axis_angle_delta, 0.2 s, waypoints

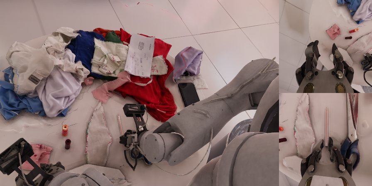R 267 153 18, 50 6 -86, -23 -95 -21, 17. L 222 463 168, 52 24 -82, 42 -91 0, 40. Camera 62 462 822, 36 -46 -81, -44 -85 28

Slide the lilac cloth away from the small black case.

right position: 0.0 0.0 0.0; gripper: 1.7
left position: 0.0 0.0 0.0; gripper: 4.2
